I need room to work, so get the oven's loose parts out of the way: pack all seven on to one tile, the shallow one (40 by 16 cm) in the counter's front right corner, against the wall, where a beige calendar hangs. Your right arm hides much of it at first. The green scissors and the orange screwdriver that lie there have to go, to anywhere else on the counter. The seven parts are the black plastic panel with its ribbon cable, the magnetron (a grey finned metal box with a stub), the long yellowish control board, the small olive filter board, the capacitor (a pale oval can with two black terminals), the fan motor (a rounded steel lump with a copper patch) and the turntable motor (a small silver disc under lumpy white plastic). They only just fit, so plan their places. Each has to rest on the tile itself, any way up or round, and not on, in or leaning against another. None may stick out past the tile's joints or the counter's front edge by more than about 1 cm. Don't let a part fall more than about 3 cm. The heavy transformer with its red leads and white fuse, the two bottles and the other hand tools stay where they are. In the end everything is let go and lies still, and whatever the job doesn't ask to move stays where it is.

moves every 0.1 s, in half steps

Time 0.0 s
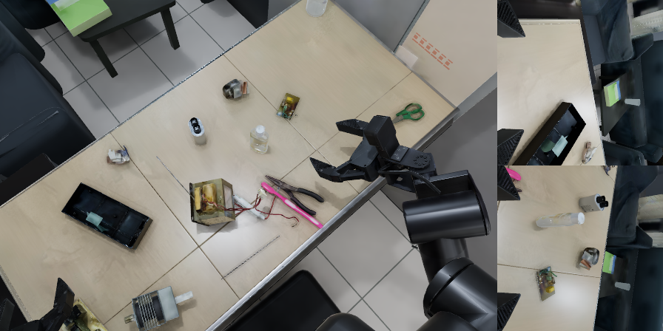C571 R540696334437557552562497578103e603687228 L388700255471560575593500536104e467692168

R513506501502504501460
R524510503502506504460
R531516502505516508460
R533516503507526511475e488484423
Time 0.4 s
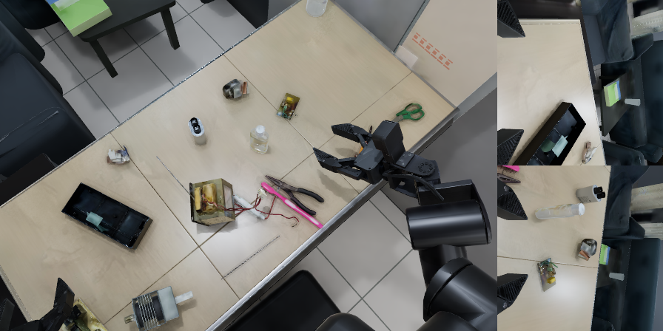C571 R544696335439552560568497573063e601686220 L388700255471560575593500536104e467692168

R533520499506528513491e523466425
R540522498505528508500
R545528499502532504500
R543526498502536504500e539454451
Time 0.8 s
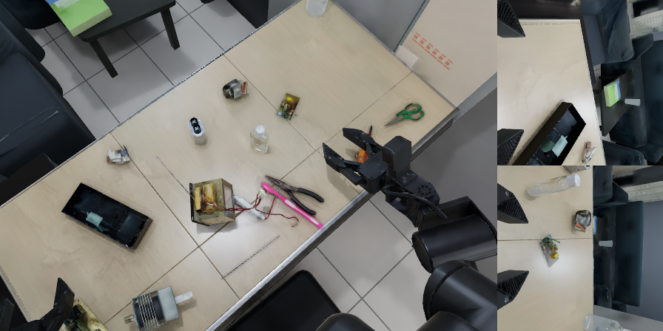C571 R552699337452544576584499554059e605679208 L388700255471560575593500536104e467692168

R543528495497538501500e529466466
R543530495491536495500
R534520497487534495500
R530514501481534496500e483526532
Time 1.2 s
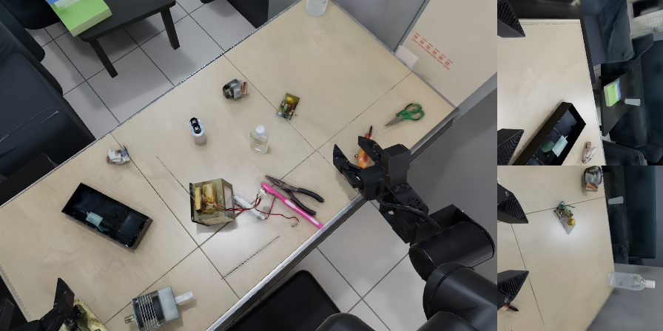C571 R561706336476552582596499529059e606678206 L388700255471560575593500536104e467692168

R525506505480528495500
R524498510480524495500
R520492514482522499500
R519490516485518498500
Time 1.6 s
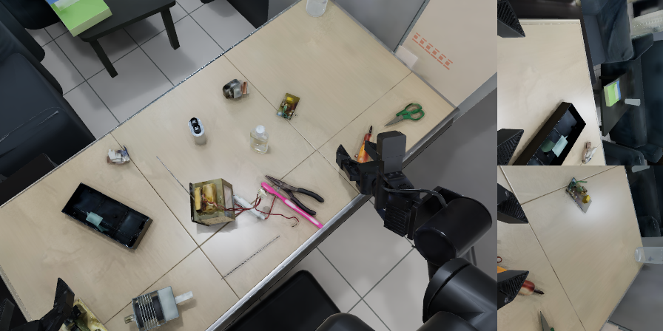C571 R566708335491567574599499513059e598686219 L388700255471560575593500536104e467692168

R518496513487516499500
R515496514488514500500
R513500510488510500500
R512498512490510501500
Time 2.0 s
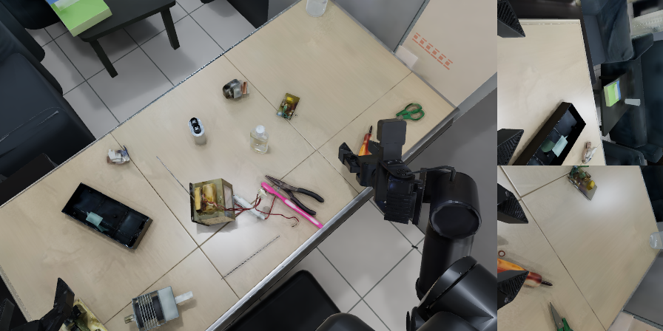C571 R568708336498574568600499504059e592691232 L388700255471560575593500536104e467692168

R513500510488510500500
R510504506488508500500e534492537
R510506506486508501500e561484531
R513510498482508499500
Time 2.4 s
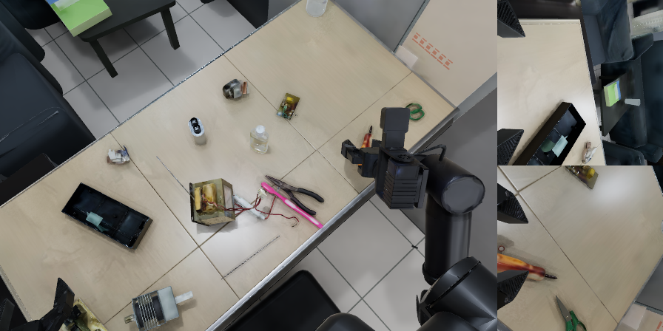C571 R570708337501580560600501497059e601688240 L388700255471560575593500536104e467692168

R513510501482508499500
R515514495481506496500
R517516494479510497500
R519514495475512499500e606392568
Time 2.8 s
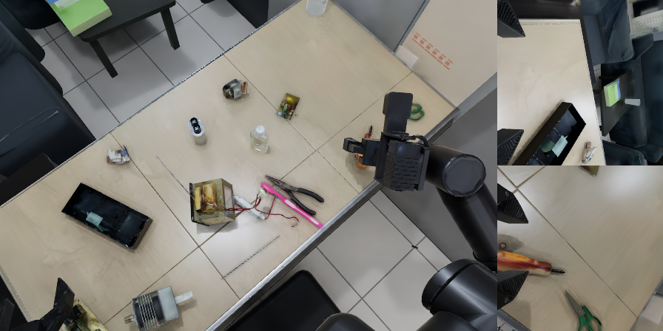C571 R572709337504588548599502488059e625672251 L388700255471560575593500536104e467692168

R525516494468514499500e584386578
R528516496463516499500
R527512502469516500500
R523508504475514504500e516440547
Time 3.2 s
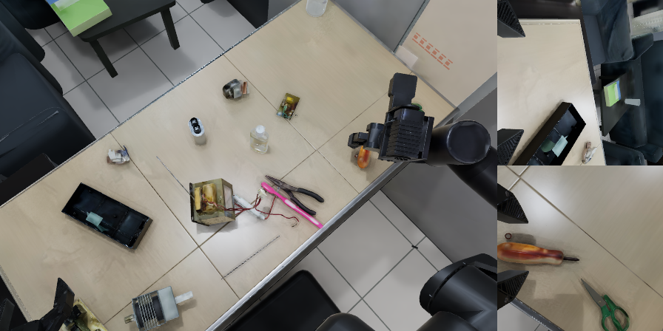C571 R576712336505597525597501477059e635655264 L388700255471560575593500536104e467692168

R516506500480510502500e515448534
R516504505487508499500
R508504502493504500500
Re505486503
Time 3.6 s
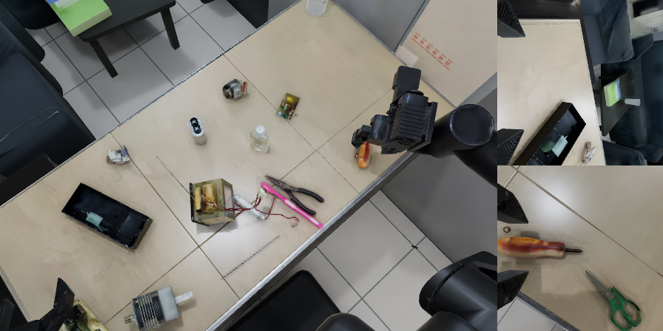C571 R578713336505599516596500472059e637649268 L388700255471560575593500536104e467692168

Re505488503
hold
hold
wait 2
R497510498502506501500
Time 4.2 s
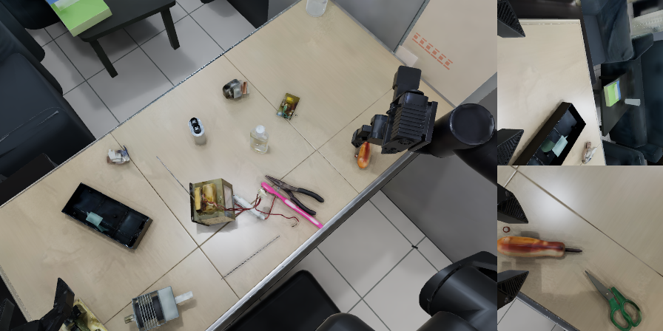C571 R578713336505598517596500471059e637647269 L388700255471560575593500536104e467692168

R497522498502514501500
R496538495499512502500e507478509
R497544501e508462518
R509544496
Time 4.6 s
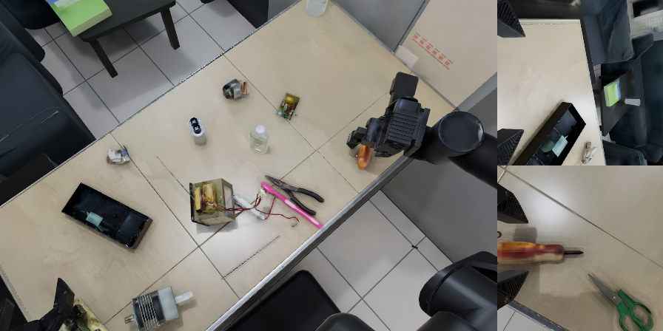C571 R577720337504598517594502466059e638644270 L388700255471560575593500536104e467692168

R509542496
R504528500e501476517
R503518502e502470520
R507510500
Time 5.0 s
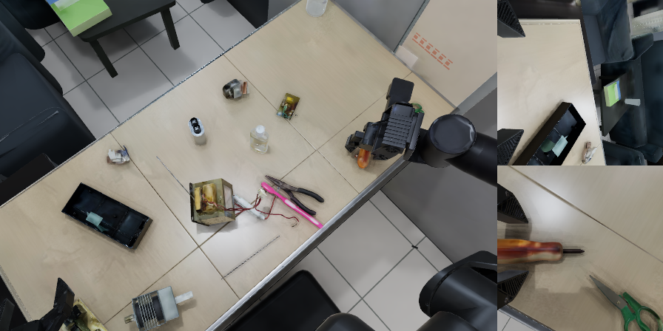C571 R577725337505598517594501466059e638641272 L388700255471560575593500536104e467692168

R507506497
hold
hold
hold
hold
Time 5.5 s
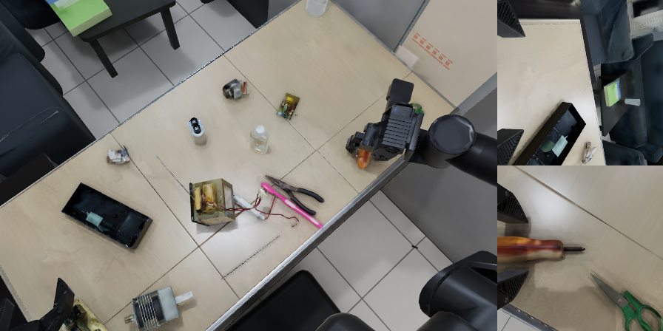C571 R578725337505599516594501466059e638640273 L388700255471560575593500536104e467692168

R500500500500502500460
R500500500500502500460
R500500500500500500460
R500500500500500500470
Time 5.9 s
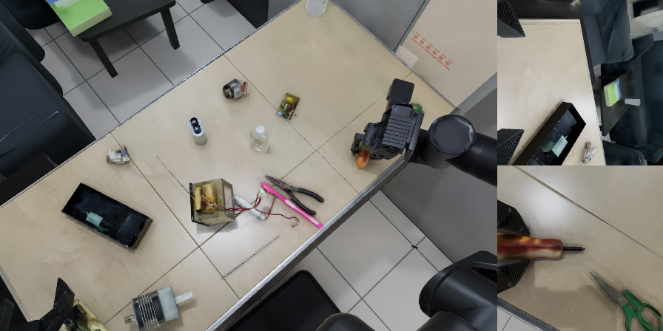C571 R578725337506598516594500465031e638640273 L388700255471560575593500536104e467692168

R498500499500500500471
R498500499500500500471
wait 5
R499488502
R499478502
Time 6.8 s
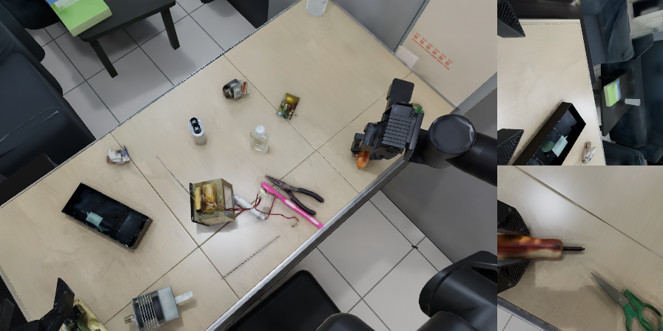C571 R578724337506599516594500465031e638640273 L388700255471560575593500536104e467692168

R497460512
R493450519e499468521
R480450549e486442555
R473458570501496498490
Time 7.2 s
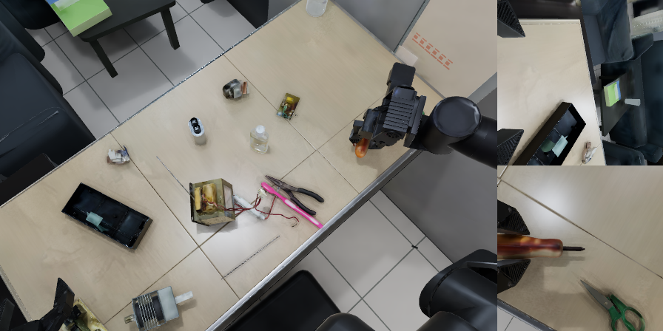C571 R574715342504599515594501466031e636632279 L388700255471560575593500536104e467692168

R472472579
R472482579504496498490
R473490577503496495490
R472494579
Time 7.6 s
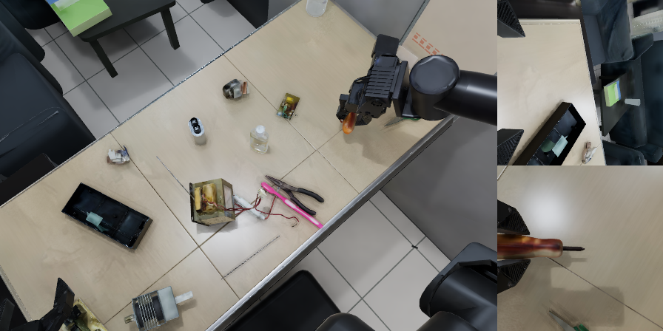C571 R566712358503599516595502468031e623614296 L388700255471560575593500536104e467692168

R471498588501496494490
R466502592
R465506591502496497490
R466512585e413524541
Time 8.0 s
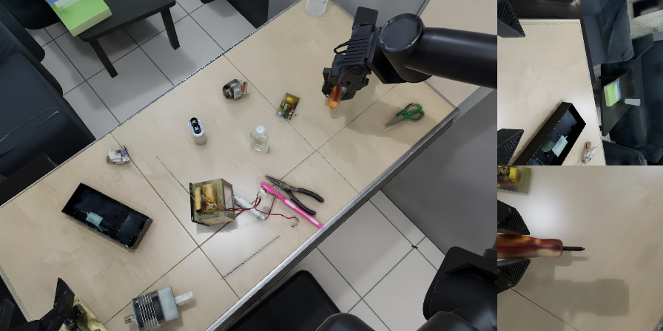C571 R558712376504598517596501470031e603605308 L388700255471560575593500536104e467692168

R475524566e432544532
R479538548498498499490
R488538523
R497530510
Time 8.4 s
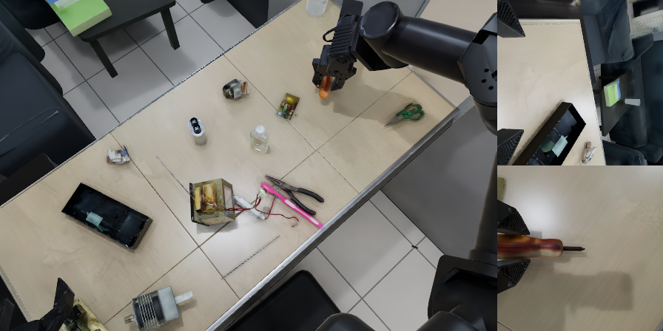C571 R555718384505598517596500472031e592612312 L388700255471560575593500536104e467692168

R499516502e504522500
R497504501e510516499
hold
hold
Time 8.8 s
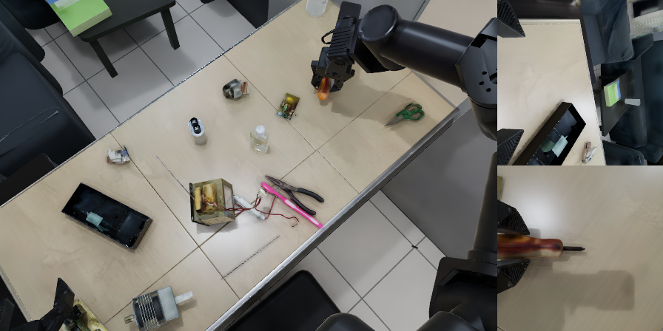C571 R554719384505599516596500472031e592615312 L388700255471560575593500536104e467692168

hold
hold
R502508501
R502518501
R500526500
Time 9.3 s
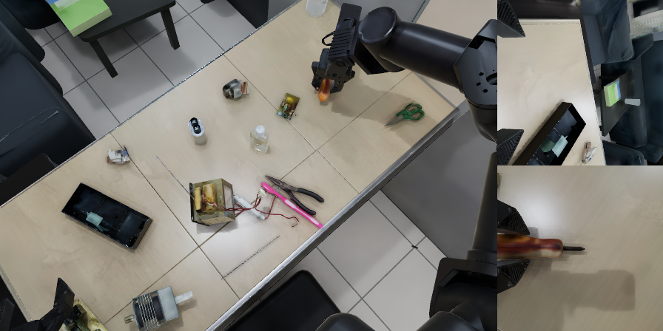C571 R555721385505599516596500471031e592616312 L388700255471560575593500536104e467692168

R498528499e503530499
R500520500e508532498
R498516496
R498508499
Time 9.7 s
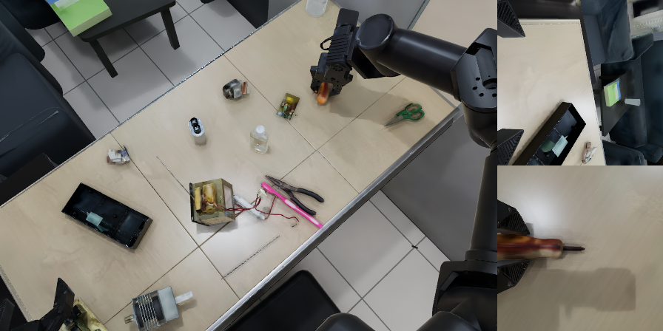C571 R555725384505599516596500472031e592620312 L388700255471560575593500536104e467692168

hold
hold
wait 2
R498500499500500500516
R498500499500500500516
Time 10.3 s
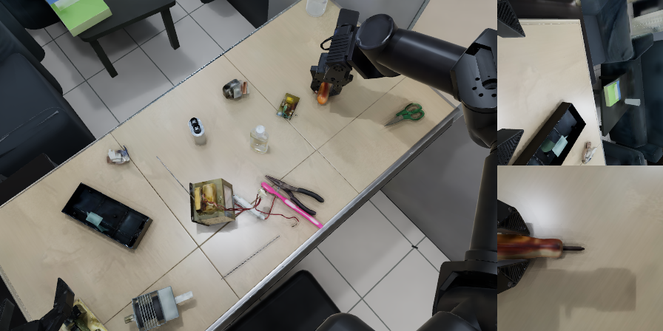C571 R555725385505599516596500471035e592620312 L388700255471560575593500536104e467692168

R500492500500500500514
R498486499500500500506
R497466501e522502494
R497450501e528498491
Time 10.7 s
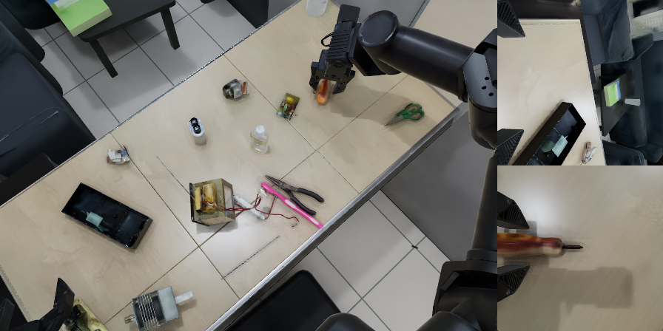C571 R555720385506598517596499472045e594620312 L388700255471560575593500536104e467692168

R494448499
R496448500
R496464502
R496486502
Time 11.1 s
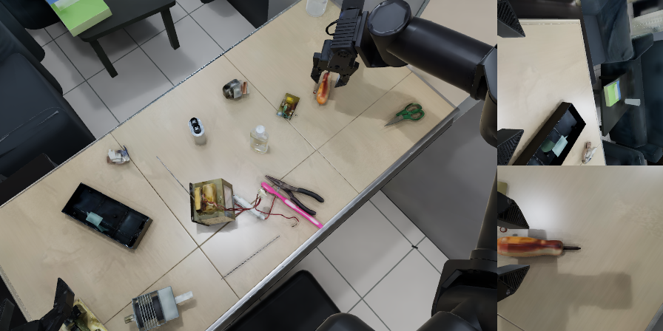C571 R555713385505598517596500471045e598618311 L388700255471560575593500536104e467692168

hold
hold
R501486498500500500510
R502474497500502500510
R525464489501514503507
